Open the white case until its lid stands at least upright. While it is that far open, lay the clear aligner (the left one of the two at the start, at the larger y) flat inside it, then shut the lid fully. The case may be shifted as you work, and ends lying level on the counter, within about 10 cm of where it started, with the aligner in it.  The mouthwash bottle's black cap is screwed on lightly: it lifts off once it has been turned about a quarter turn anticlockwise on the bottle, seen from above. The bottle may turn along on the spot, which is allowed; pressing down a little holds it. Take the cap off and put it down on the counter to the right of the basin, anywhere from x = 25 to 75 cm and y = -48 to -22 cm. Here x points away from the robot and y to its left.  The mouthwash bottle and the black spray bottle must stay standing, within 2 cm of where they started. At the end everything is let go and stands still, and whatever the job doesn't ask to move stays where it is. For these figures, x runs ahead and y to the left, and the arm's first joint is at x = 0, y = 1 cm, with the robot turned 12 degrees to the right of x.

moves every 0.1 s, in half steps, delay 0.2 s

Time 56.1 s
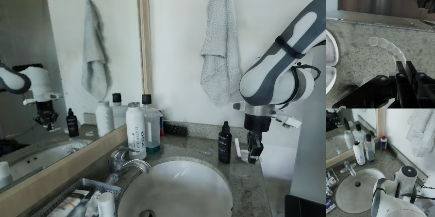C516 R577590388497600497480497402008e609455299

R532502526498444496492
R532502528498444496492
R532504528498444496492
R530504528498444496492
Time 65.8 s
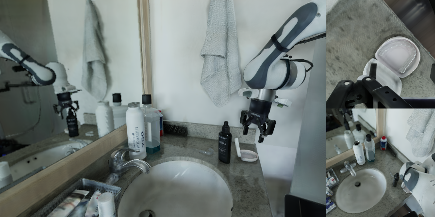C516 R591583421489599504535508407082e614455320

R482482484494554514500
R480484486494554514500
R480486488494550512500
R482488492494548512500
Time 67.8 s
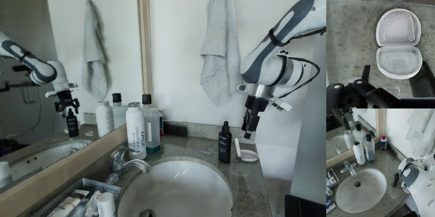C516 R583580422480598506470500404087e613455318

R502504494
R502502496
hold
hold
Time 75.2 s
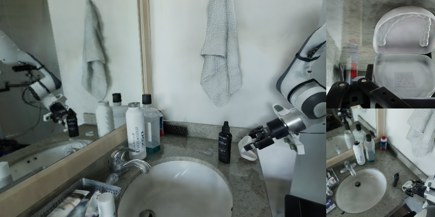C516 R580591419421557522472499404081e620458334

R506522520504502504490
R506518522504502504490
R506516522504502504514
R508514522502504504507
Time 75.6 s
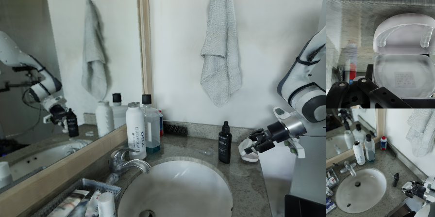C516 R580593419420556522473499404081e620459337

R508512522502504504507
R508512522502504504500
R506510522502504504500
R506510518
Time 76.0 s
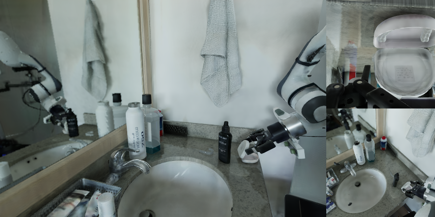C516 R580593419420556522473499404087e620460338

R504510512
R500506506
hold
hold
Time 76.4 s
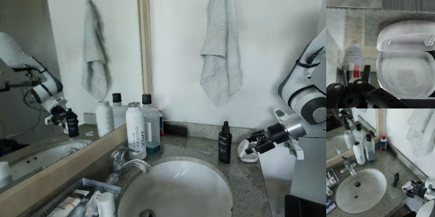C516 R581595422420555524471499404087e621461340

R498496498
R498496498
R498496496
R498496496
R498496496
R498496496
R498496496
R500496498
R500496498
R500498498
hold
R500500496
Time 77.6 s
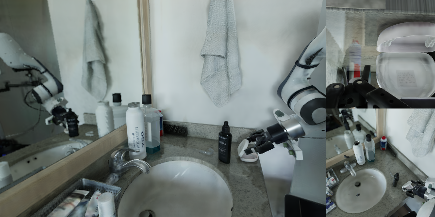C516 R581594422419554524472500404087e621461341

R502500496
R502502496
hold
hold
hold
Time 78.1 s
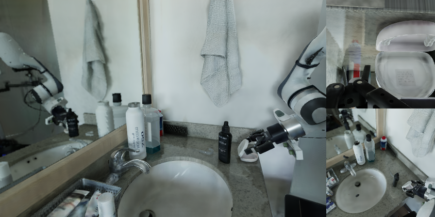C516 R581594422419554523472500404087e621461340

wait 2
R498492502496502486500
R492482504492502472500
R486472502488502460500
R478464498486500454500
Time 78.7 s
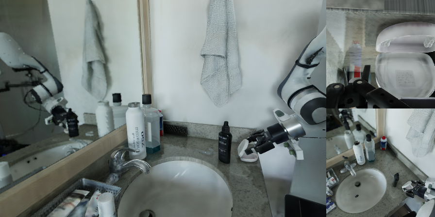C516 R581594422422558524470500405087e620460338

R480460496486500450500
R486460494486502450500
R496464492486504452460
R502466492486504452460
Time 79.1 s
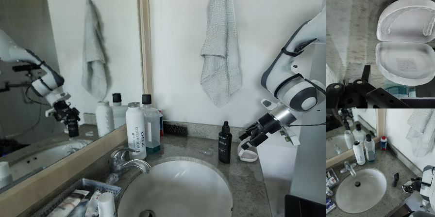C516 R578589423438576519470500405087e615457329

R512470490484504452460
R518474488484504452460
R524478488484506454460
R528480490486506454460
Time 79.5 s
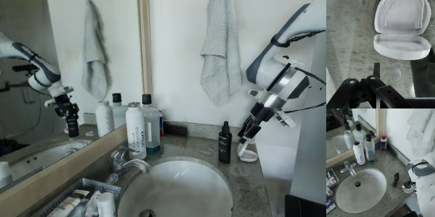C516 R579584422459590513469500405055e613455320

R532480490484504454468
R534480490482504454478
R524494496486504468487
R516512502490502482500
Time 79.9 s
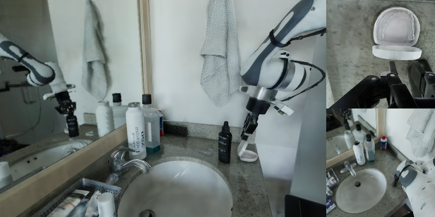C516 R583581420482598508466502406017e611455316

R508524502492500492500
R504532504492500496500
R510536500492500496500
R516536500494498498500
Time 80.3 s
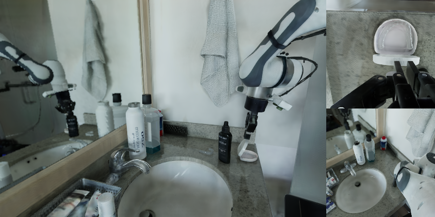C516 R585582419489599506465502406014e611455316

R522538500
R526538500
R526540500
R526542500498494498500
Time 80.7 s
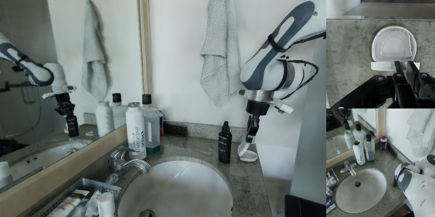C516 R587585418490599505463500407014e611455318

R524546500498494498500
R522546502498494498500
R518538504498494500500
R514534506498492500500
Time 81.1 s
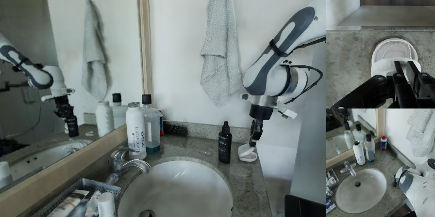C516 R590590416490599505462501407014e611455320

R512532508498492500500
R510530508498492500500
R510530508498494500500
R508532508498494500500
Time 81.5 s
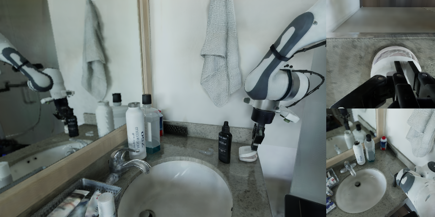C516 R592593416490599504463500407014e612456322

R508532508498494498500
R506528508498492498500
R506522510498492498500
R504518510500494500500
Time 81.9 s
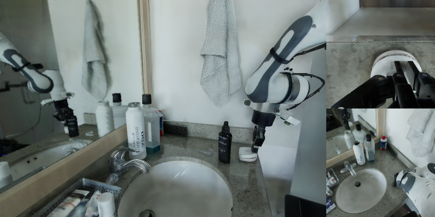C516 R592595416490599504463500407014e612456324

R504514510
R504514508498494500500
R504514508498494500500
R504512508
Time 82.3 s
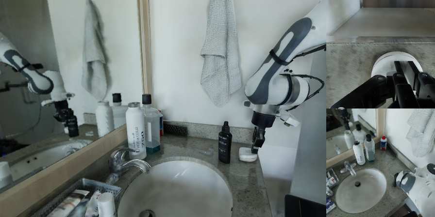C516 R592596416490599505463501407014e613456325

R502508510
R500508508
R498508504
R498508502
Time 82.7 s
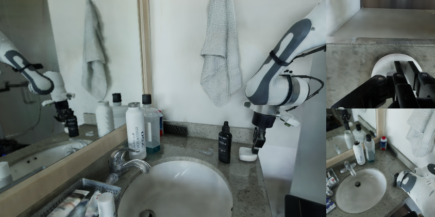C516 R593596417490599504465501406014e613456326

R498508500
R498508500
R496464498498500500540
R494420496498500500540
R490378490498504502540
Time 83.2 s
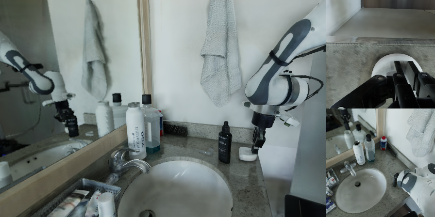C516 R593596417490599504465501406016e613456324

R486344484500510504540
R476328470502516506537
R466326458504520506528
R454332448504524508519
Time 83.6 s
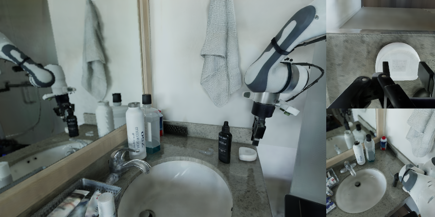C516 R592581419490599504464500407053e611455315

R446340442502524508510
R442344438502524510500
R442348438502524510500
R454390450502518508500
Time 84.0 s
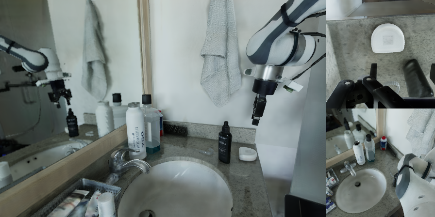C516 R587559415488599507456501410072e608456297

R468432460500512508500
R478468470498508506500
R482488476496508506500
R482494478494506506500
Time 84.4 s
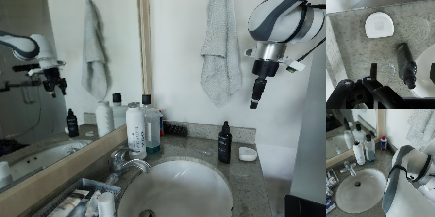C516 R584546411488599511451503413072e607458287

R482494478494506506500
R484492482496504506500
R488490488
R494490492
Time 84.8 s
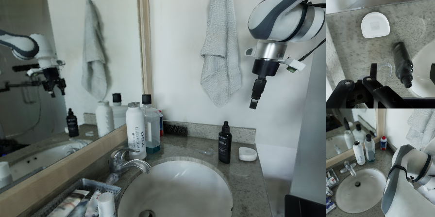C516 R582546409486599508449500414072e607458286

R498492496
R500496498
hold
hold
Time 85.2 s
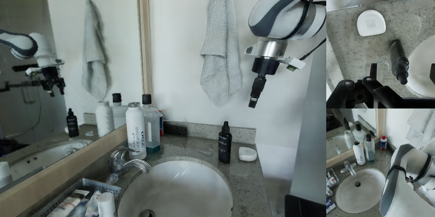C516 R581545408485598509449500414072e607458285

R502504500
R502504500
R502504500
R500504500
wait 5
R498500504e500500502
R492496508500502500500e504498506
R484490512500504498500e508496512
R472484520500508498500e514492522
R460476530500512498500e518488534
R454470540500514498500e524486546
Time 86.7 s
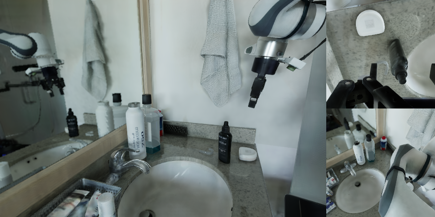C516 R580544408484598508447499415072e608458286

R448466550500518496500e526482560
R440464558502520496500e527482570
R432464565502524496500e523482580
R425464569502526496500e519484590
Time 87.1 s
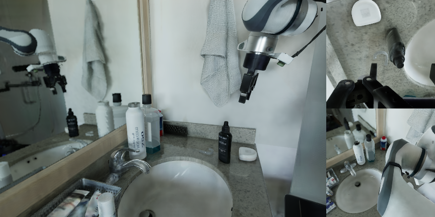C516 R571539411485598510441499419072e611457290

R417466573502528494500e513486596
R409466577504530496500e505488604
R399468579506532496500e497492608
R393472579506534496500e487496608
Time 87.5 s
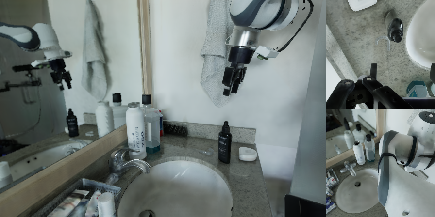C516 R559534417487598512431500428072e614455299

R387476577508536496500e477500608
R383478577508538498500e467506606
R379482573510538498500e459510604
R375484571512538500500e451514598
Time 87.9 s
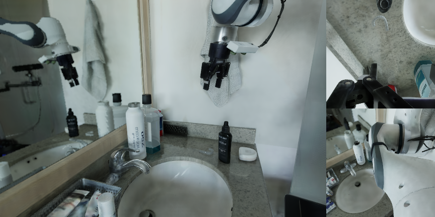C516 R543529424489598517419501441072e612455311

R373488567514538500500e443518592
R370490561516538502500e437522584
R370492555516536502500e433526577
R370494547518534504500e429528569
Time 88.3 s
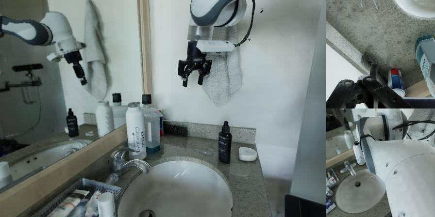C516 R524527430492597523409503458072e607456321

R374496541518532504500e428530559
R382498537518530504500e428532551
R392498533518528506500e430532543
R402498531518524506500e434530536
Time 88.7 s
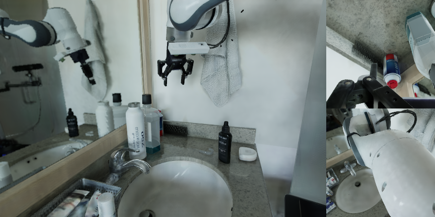C516 R506526431494595531404502473072e599459328

R414498527518520504500e442528528
R428498525516516504500e448526524
R442498524514514502500e456522520
R460498524510510502500e466518516
